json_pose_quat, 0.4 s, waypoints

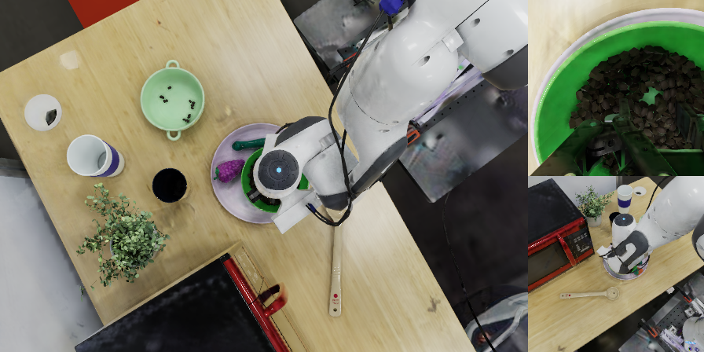R 475 22 28, 1 0 -100, 100 -1 1, 45. Camera 534 69 1169, -4 -6 -100, -80 60 0
{"arm": {"position": [0.475, 0.022, 0.028], "rotation": [0.004, 0.712, 0.702, 0.002], "gripper": 0.045}}

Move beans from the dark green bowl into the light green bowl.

{"arm": {"position": [0.469, 0.022, 0.030], "rotation": [0.000, 0.712, 0.702, -0.003], "gripper": 0.030}}
